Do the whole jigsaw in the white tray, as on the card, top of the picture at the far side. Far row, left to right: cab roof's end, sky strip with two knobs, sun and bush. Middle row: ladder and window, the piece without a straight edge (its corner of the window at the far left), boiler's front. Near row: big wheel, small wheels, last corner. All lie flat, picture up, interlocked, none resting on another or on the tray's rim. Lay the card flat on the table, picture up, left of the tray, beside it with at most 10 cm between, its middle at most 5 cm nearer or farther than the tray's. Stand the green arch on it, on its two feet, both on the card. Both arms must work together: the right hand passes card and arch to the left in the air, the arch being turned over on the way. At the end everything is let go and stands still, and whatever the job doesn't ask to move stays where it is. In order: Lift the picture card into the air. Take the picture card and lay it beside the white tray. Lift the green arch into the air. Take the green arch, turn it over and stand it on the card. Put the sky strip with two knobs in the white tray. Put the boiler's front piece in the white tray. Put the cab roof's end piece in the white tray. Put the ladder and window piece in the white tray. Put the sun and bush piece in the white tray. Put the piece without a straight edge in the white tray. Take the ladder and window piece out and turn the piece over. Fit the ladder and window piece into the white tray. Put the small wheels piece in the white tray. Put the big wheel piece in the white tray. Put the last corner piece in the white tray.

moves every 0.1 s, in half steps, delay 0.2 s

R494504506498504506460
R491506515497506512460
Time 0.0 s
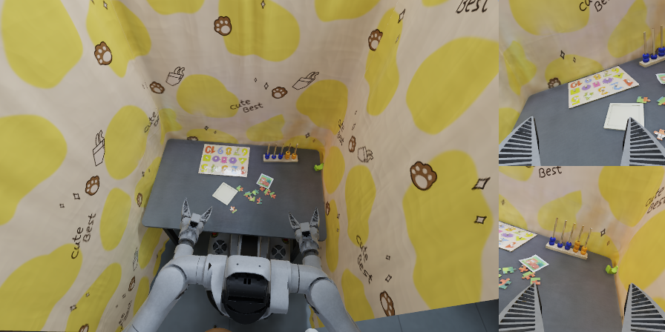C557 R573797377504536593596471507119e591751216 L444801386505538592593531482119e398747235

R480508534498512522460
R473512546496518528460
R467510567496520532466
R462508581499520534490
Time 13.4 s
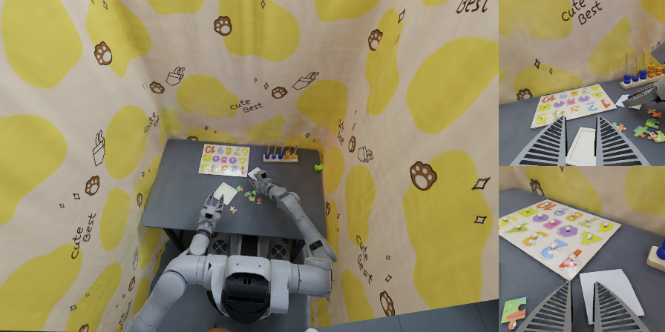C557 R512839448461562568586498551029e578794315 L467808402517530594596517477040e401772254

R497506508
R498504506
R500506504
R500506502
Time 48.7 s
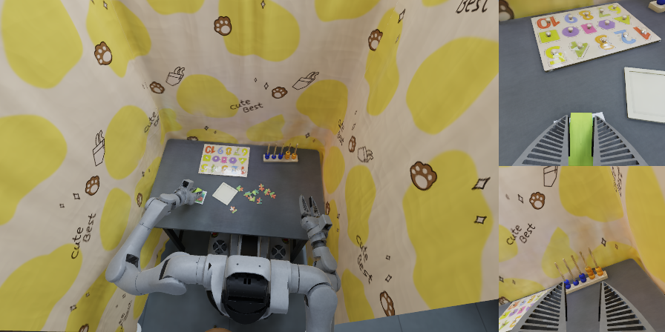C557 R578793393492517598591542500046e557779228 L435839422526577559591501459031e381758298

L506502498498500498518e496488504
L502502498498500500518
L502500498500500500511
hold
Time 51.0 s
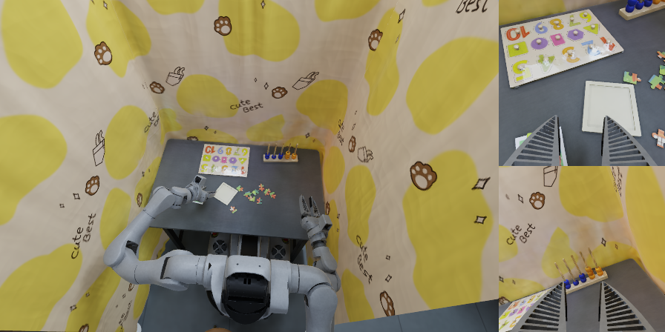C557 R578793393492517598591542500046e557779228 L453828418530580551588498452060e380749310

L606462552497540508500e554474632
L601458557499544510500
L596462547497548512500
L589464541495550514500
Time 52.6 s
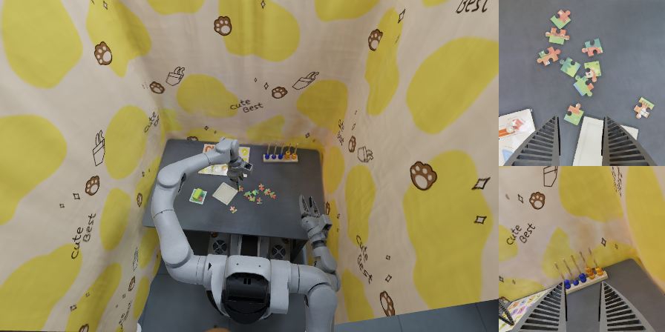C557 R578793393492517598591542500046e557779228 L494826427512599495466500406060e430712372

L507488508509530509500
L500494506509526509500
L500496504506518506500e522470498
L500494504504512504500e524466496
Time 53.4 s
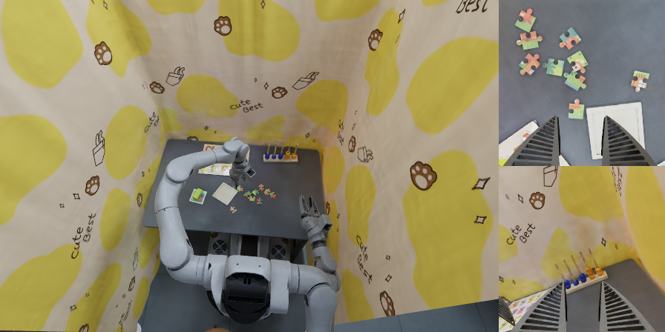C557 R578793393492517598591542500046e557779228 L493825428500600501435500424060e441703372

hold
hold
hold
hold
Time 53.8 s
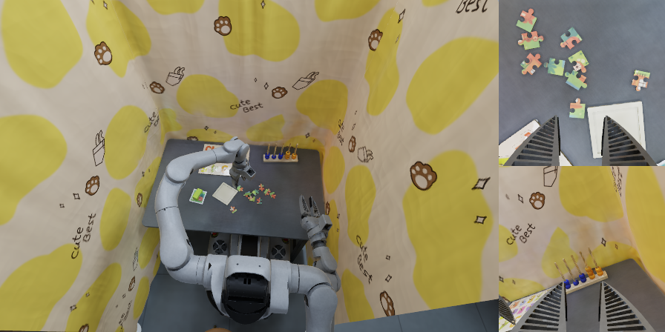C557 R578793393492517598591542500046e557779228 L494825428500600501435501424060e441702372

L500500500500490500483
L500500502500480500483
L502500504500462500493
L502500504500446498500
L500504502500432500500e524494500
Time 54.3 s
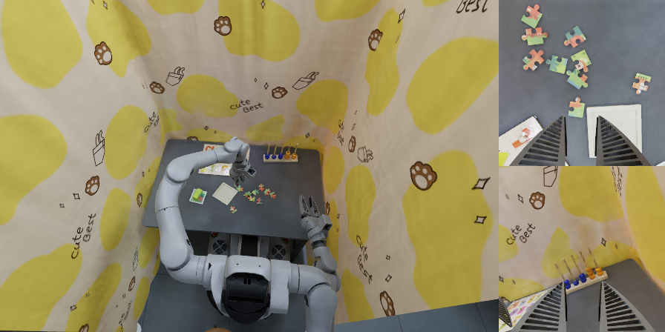C557 R578793393492517598591542500047e557779228 L493825428499600501443500418041e442702372

L498504502500424500500e532500502
L499496510502418502500
L499500508500414502500
L494512500498416502500
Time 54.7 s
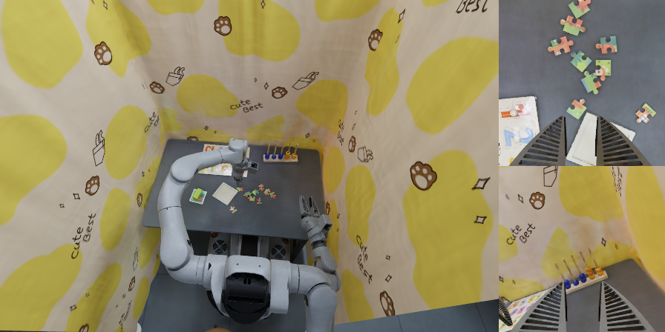C557 R578793393492517598591542500047e557779228 L495824429501600501490501400041e446702372

L494518496498418502500
L489530491496428502500
L492530495496438502500
L497526508500452502500e554500494
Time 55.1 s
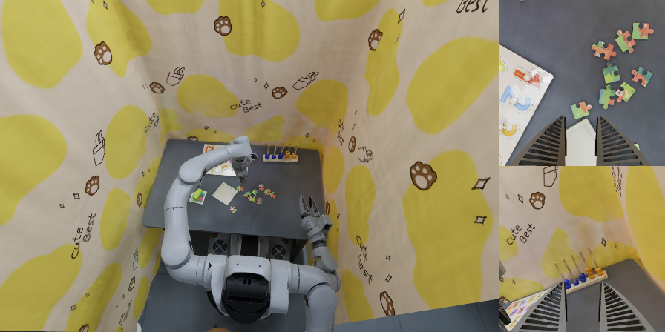C557 R578793393492517598591542500047e557779228 L496824431501600502543501410041e451707373

L499526514502462502500e540512495
L499530510502484502500
L500538500
L500540498
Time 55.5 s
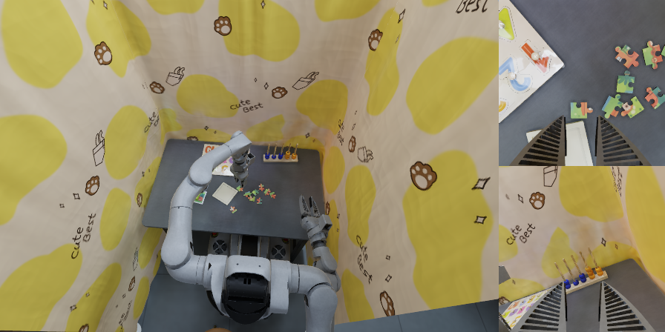C557 R578793393492517598591542500047e557779228 L495831430500600500571500429041e461709372

L498538502
L496536502e520508497
L498532502e522504496
L509512509
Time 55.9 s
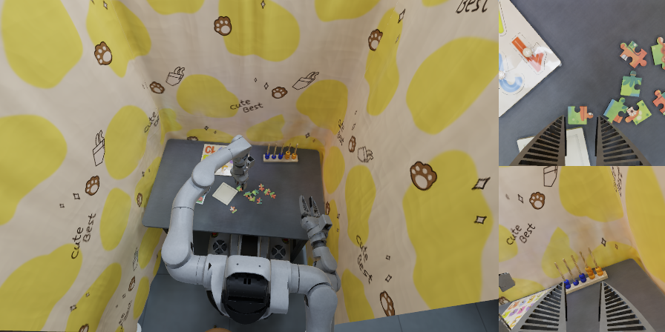C557 R578793393492517598591542500047e557779228 L494839429499600499571500430041e463713372

L506508504
L502506500
L502506500
L502504500
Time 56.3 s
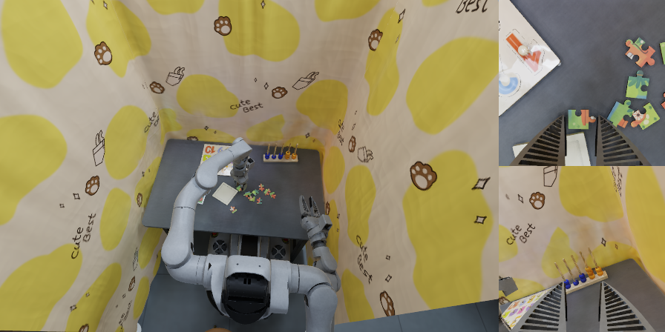C557 R578793393492517598591542500047e557779228 L495842430499600500571500430041e465714372

hold
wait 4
L498504502
L498508502
L498508502
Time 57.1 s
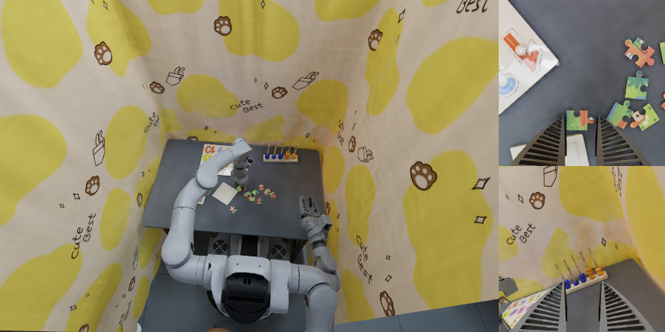C557 R578793393492517598591542500047e557779228 L495842430500600500571500430041e466714372

L498508500
L498506500
L498504502
L498504502e514492495
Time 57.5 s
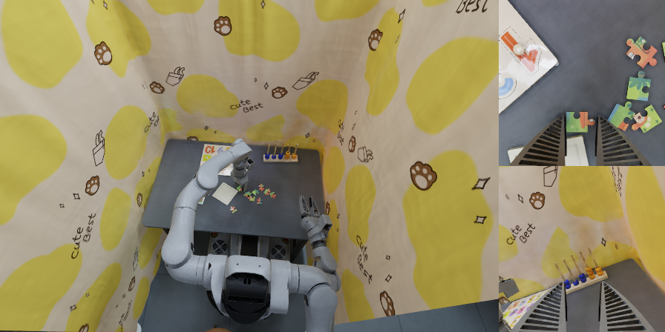C557 R578793393492517598591542500047e557779228 L495844430500600499571500430041e466715372

L498504502e516492495
L500500500
L500500500
L494504494
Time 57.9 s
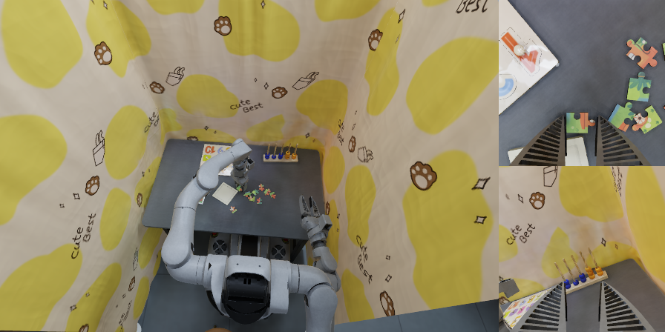C557 R578793393492517598591542500047e557779228 L495844430500600500571500430041e466715372

L494500496
L496500498
L496500496
L494500496
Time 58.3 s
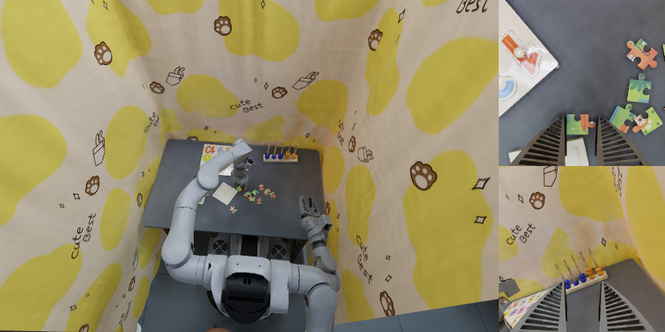C557 R578793393492517598591542500047e557779228 L495844430500600500571500429041e466715372

L492500495
L494500494
L496502496e512494497
Le518494495
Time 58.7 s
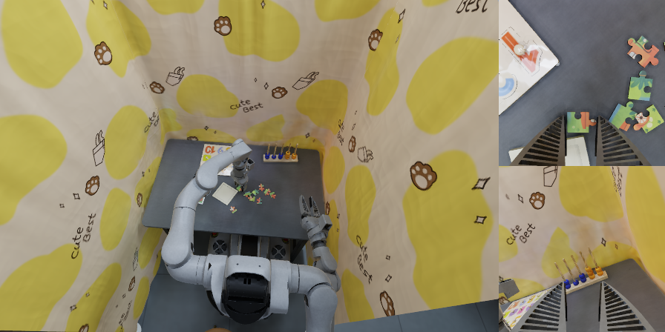C557 R578793393492517598591542500047e557779228 L494844430499600500571500429041e466715372

L500500500
L500500500
L494504496
L498502496
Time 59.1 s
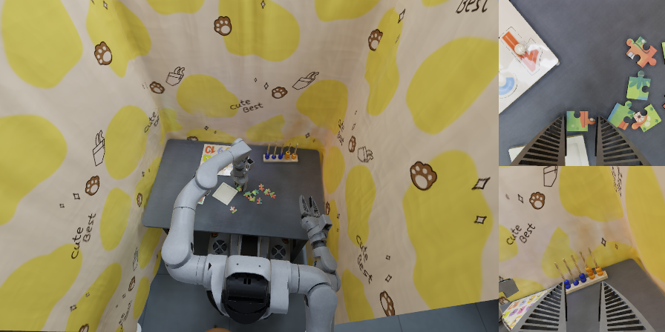C557 R578793393492517598591542500047e557779228 L495843430500600500571500430041e465715372

hold
L502498498
L502496498
L502492498e514492497
L500490500e518490495
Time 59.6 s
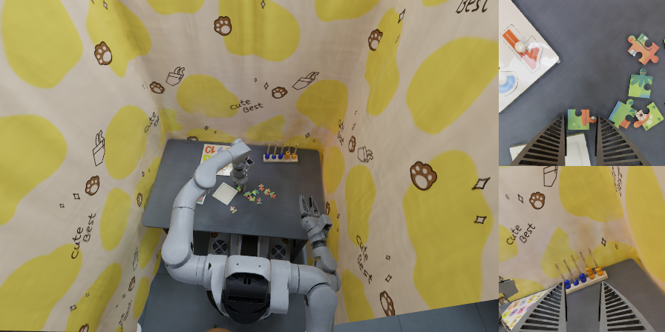C557 R578793393492517598591542500047e557779228 L494844429499600500571500429041e464715372

L511486509
L508492505
L504498504
L504498504
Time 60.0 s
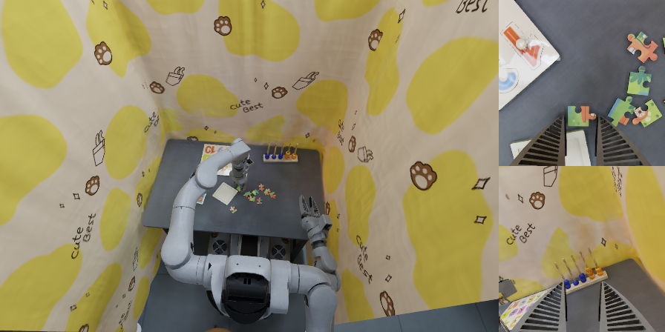C557 R578793393492517598591542500047e557779228 L493843429499600499571500430041e465713372

L504498504
hold
hold
hold
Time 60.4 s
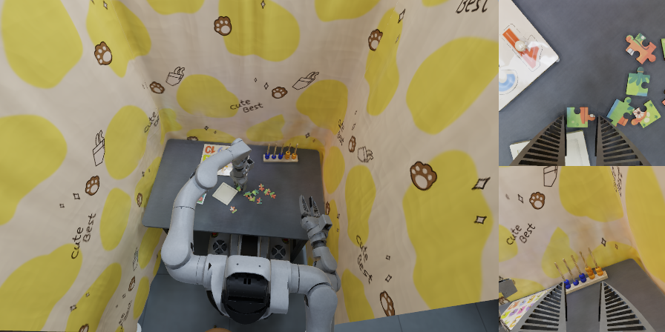C557 R578793393492517598591542500047e557779228 L494843429499600500571500430041e466713372

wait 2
L502498502
L502498504e522502494
L502500504e525502492
L510494505
L506496502
hold
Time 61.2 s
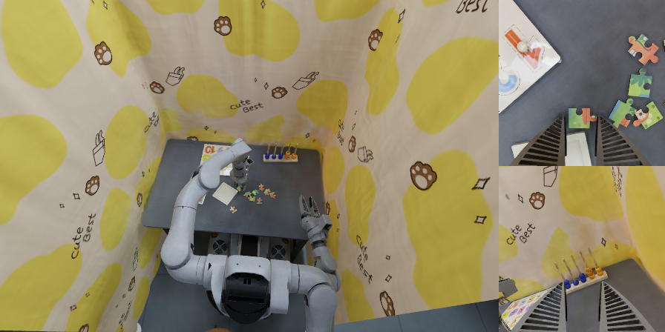C557 R578793393492517598591542500047e557779228 L494843430499600500571500430041e469713371

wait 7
L500504500
L500508500
L500510500
L500510498e518508495
L498508498e518506495
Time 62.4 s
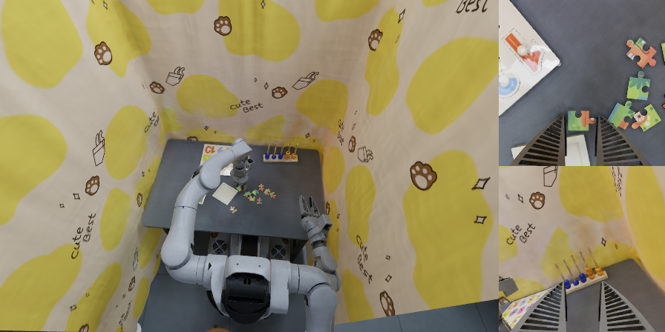C557 R578793393492517598591542500047e557779228 L495842430500600500571500430041e469713371

L506498506
L504502502
hold
L500504500
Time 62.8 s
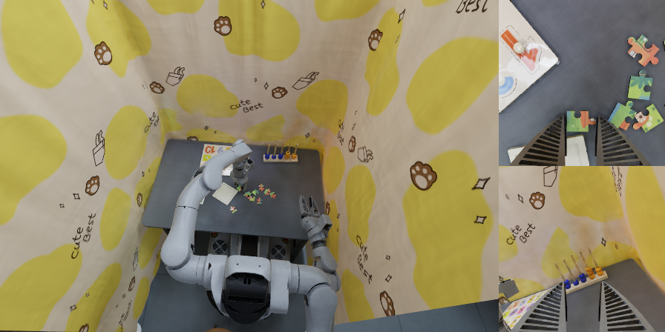C557 R578793393492517598591542500047e557779228 L494844430500600499571500430041e471713370

L500506500
L498506500500500500495
L498504498498500500495
L498504498498500502495e510506497
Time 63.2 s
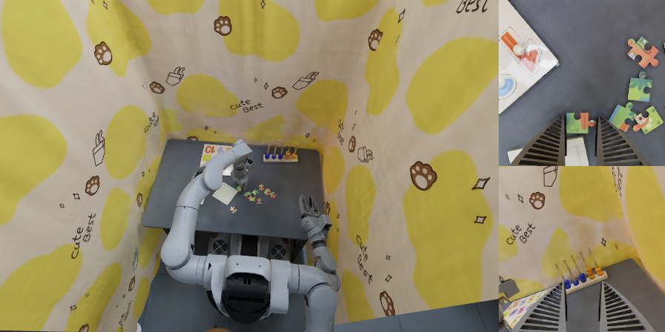C557 R578793393492517598591542500047e557779228 L495844430500600500571500430040e472713370

L496504498500500502495
L494504494500500502495
L494502496498500500495e506500498
L494502496498500502507e510502497
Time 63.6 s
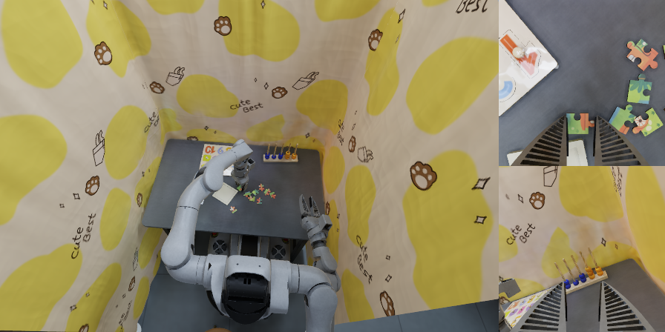C557 R578793393492517598591542500047e557779228 L496844430500600500571500430036e472714370

L494502496
L494504496
L494502498
L496502498
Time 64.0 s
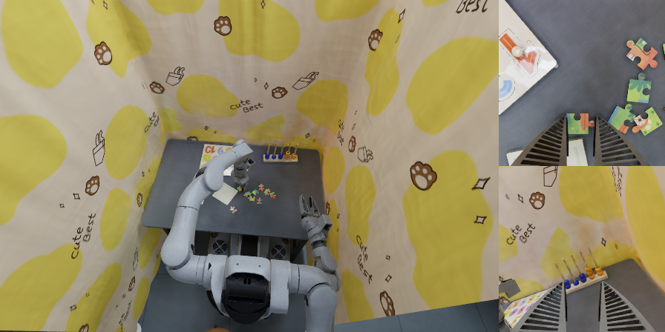C557 R578793393492517598591542500047e557779228 L496844430500600500571500430036e472714370

L496502498
L496502498
L496502498
L494502498
L494502498
L496502498
L496502498
L496502498
L496496498
L494488498
L490476499500508500500
L488466505500516500500
L477466512502536500500
L471470512502552498500
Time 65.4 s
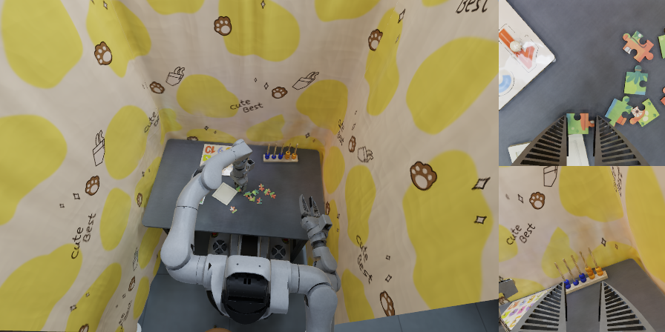C557 R578793393492517598591542500047e557779228 L494842428499600498568499427036e470711370

L463478511502564498500
L459486511502572498500
L456490507500578496500
L454490507500582498500
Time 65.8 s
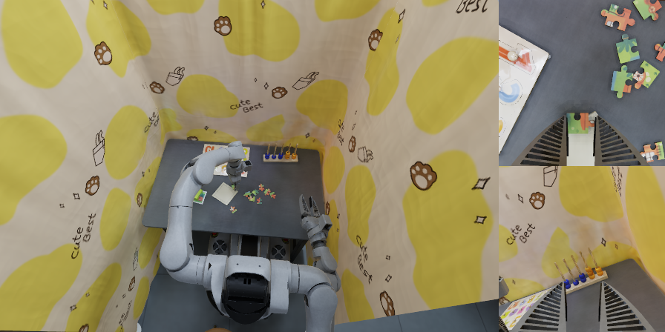C557 R578793393492517598591542500047e557779228 L486839430498600499535500406036e463702371

L456492505500578498500
L460496503500574498500e446492502
L462502503500564498500e450502504
L466510499498552498500
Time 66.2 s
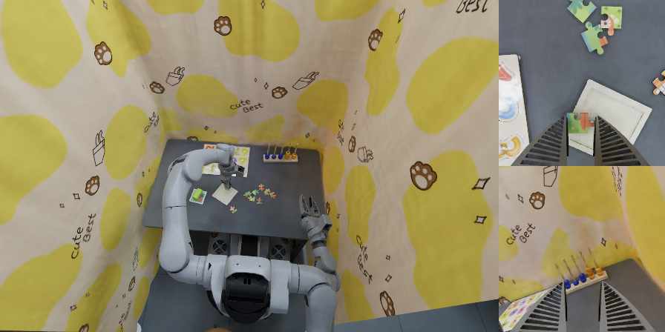C557 R578793393492517598591542500047e557779228 L476839431499600500478500403036e455697371

L476514498498532500500
L486512499498516500500
L488510501500508502500
L490506501
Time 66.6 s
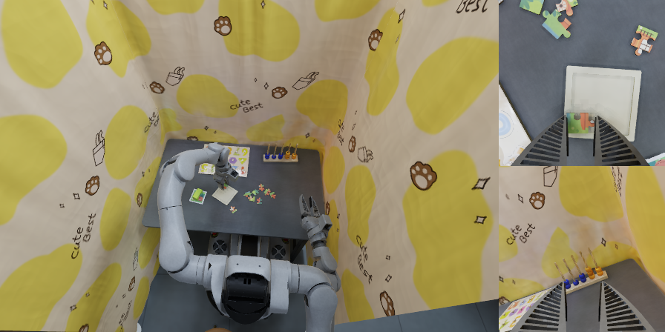C557 R578793393492517598591542500047e557779228 L471840431500600500450500414036e449698371

L492502501
L492500503
L492500503
L492500503
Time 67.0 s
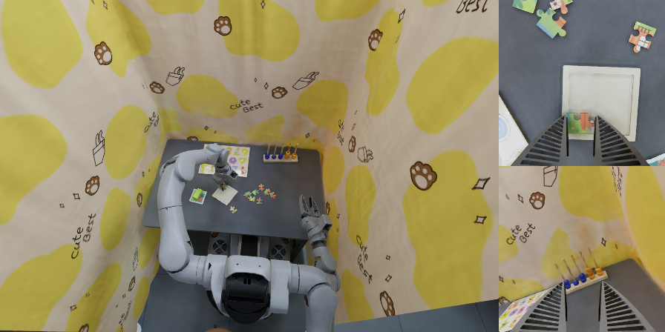C557 R578793393492517598591542500047e557779228 L471841431501600500447500415036e448699372

L494500502
hold
hold
hold
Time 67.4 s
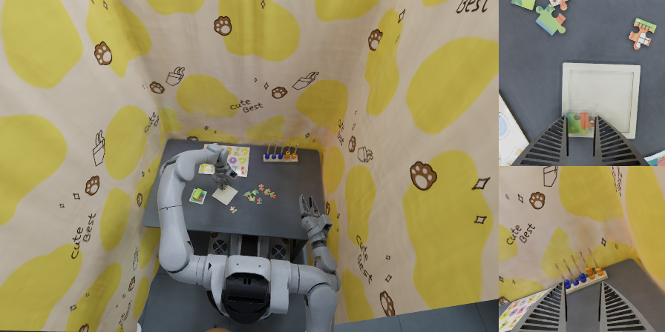C557 R578793393492517598591542500047e557779228 L470841431500600500447500415036e448699372

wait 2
L500502500
L500504498500504500500
L500506498
L500506500500504500500
L500504500
hold
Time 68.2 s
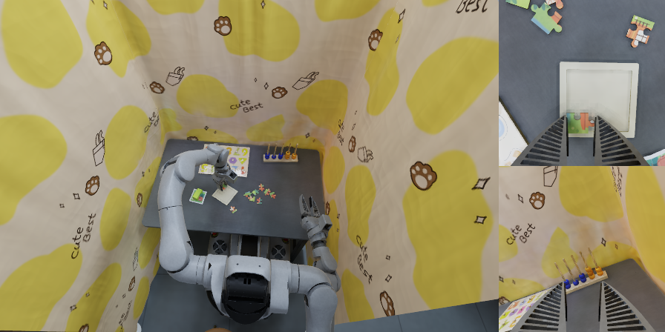C557 R578793393492517598591542500047e557779228 L469842431499600500445500416036e449700372

hold
hold
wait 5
L500500500500500500514
L500500500500500500506
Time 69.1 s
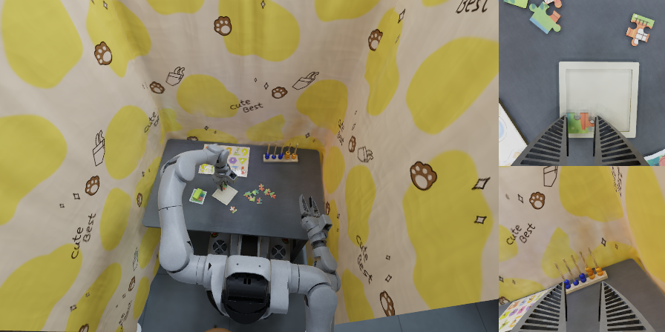C557 R578793393492517598591542500047e557779228 L469843431499600500444500417036e449700372

hold
hold
hold
hold
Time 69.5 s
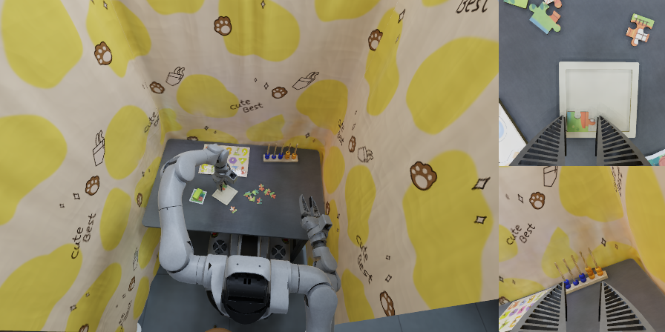C557 R578793393492517598591542500047e557779228 L469843431499600500444500417042e449700372

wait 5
L500496500
L500492500
L510482499500492500490
L520476499500484500490
L546476497500464500500
L564480495500450500500
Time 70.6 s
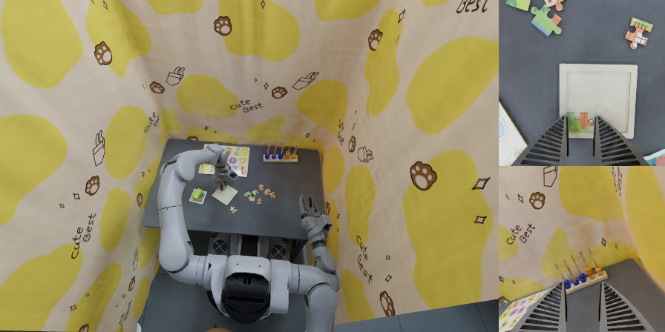C557 R578793393492517598591542500047e557779228 L470841430499600500447500415033e449699371

L577488490500438500500
L587496487500430502500
L591502483498424504500
L595506481498422502500e562548499
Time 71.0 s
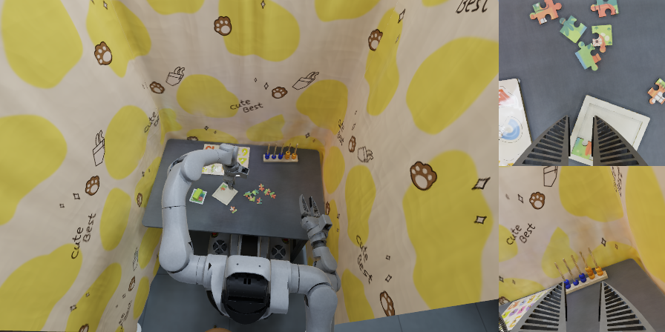C557 R578793393492517598591542500047e557779228 L486837429501600500482500402031e456698371

L589512479498426502500e564562495
L574522472494426504500
L570524473496438502500
L566524473496450500500
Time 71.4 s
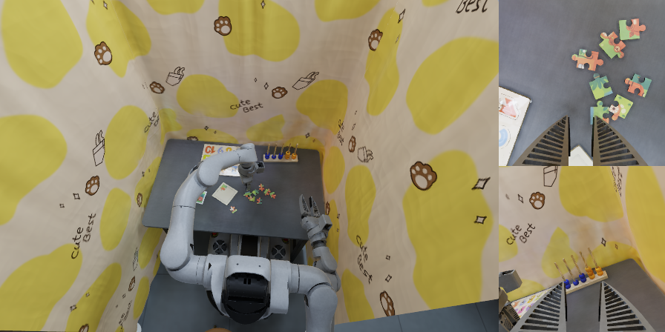C557 R578793393492517598591542500047e557779228 L506837428501600501536501407031e470706369

L539524479496470500500
L529522480496486500500
L511514487498494500500e540534473
L507510489
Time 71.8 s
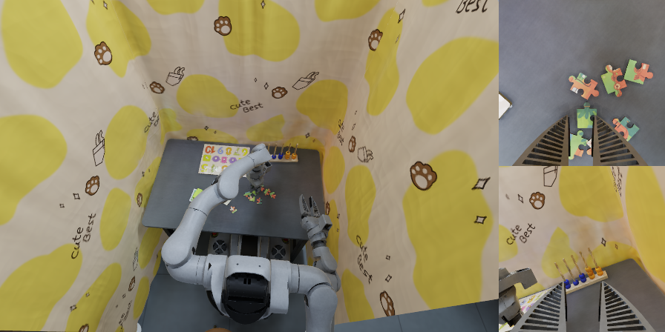C557 R578793393492517598591542500047e557779228 L516840426500600501561501421031e486718363

L512502495
L506498500e510508493
L506496498e510508493
L514490503
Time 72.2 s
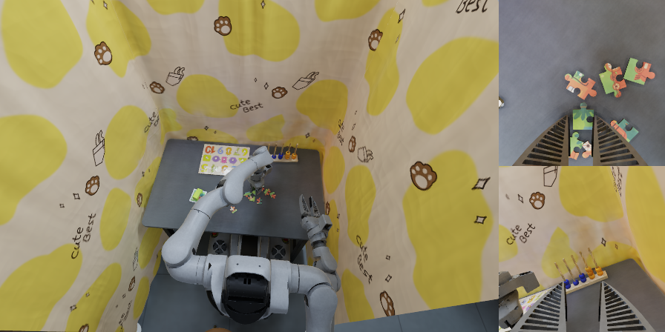C557 R578793393492517598591542500047e557779228 L516843424499600500563501423031e491722360

L510494499
L506496500
hold
hold
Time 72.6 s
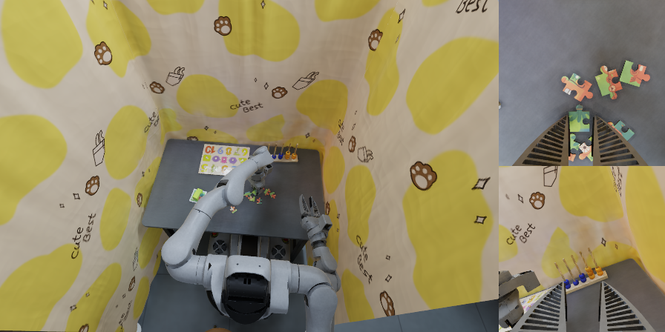C557 R578793393492517598591542500047e557779228 L518842424500600500563500422031e492722359

hold
L504500498
hold
hold
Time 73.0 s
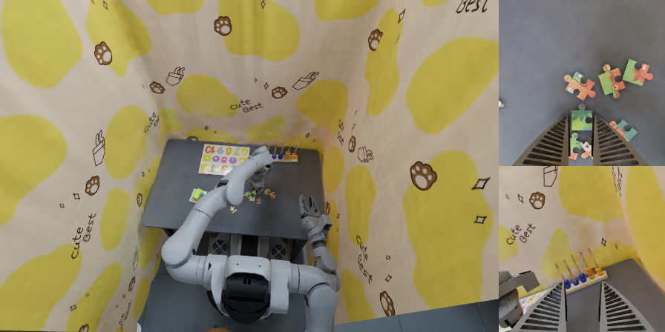C557 R578793393492517598591542500047e557779228 L517842424499600500563500423031e492723359

hold
hold
L498506498
L498508500
L498508500e513526487
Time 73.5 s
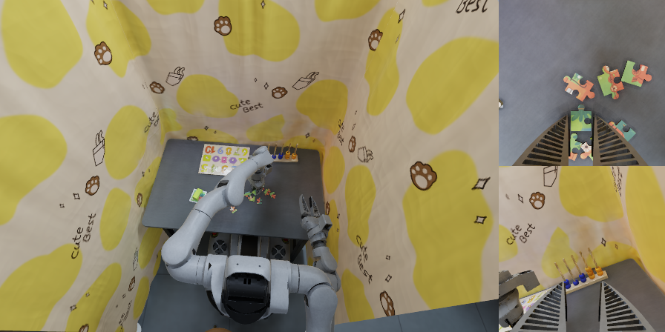C557 R578793393492517598591542500047e557779228 L517842424500600500563500423031e493723359

L498508502500498500500e515526487
L509498507
L508502501
L504504500
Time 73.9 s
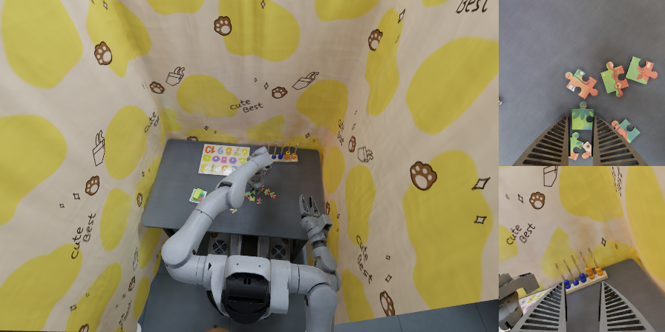C557 R578793393492517598591542500047e557779228 L516844424499600499564500423031e494727357

L500504502
L496504502e496492504
L496506502e494486506
L486506503498498502495
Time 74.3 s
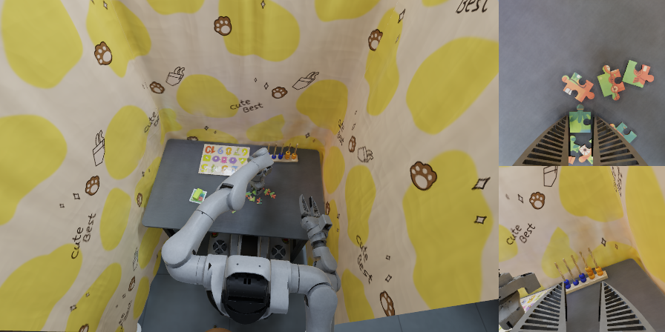C557 R578793393492517598591542500047e557779228 L518844424501600500564499423031e495728356

L484506503500498504495
L486504503500500504495
L488504501500500504495e496496504
L488504501498500504495
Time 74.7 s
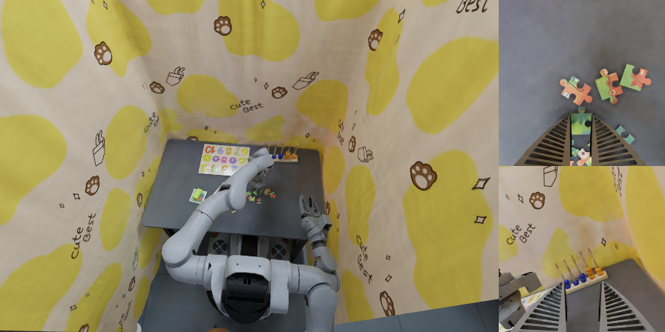C557 R578793393492517598591542500047e557779228 L519844424502600500564499423026e495727357

L488504501498500502495
L488504501498500502507
L490504501
L490504501
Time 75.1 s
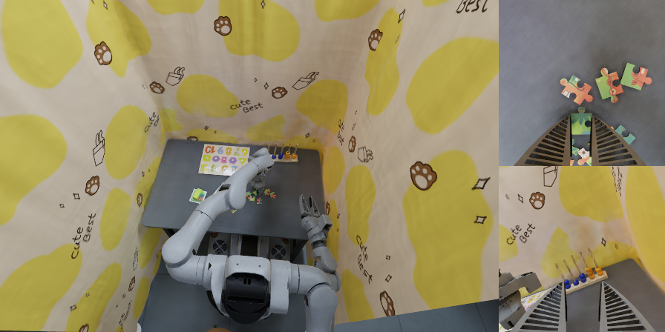C557 R578793393492517598591542500047e557779228 L519844424501600500564499423026e494727357

L490504501
L490504501
L490504501
L490504501
L490504501
L490504501
L490504501
L490504501
L490504501
L490504501
L490498501
L490492501
L492482501500504502500
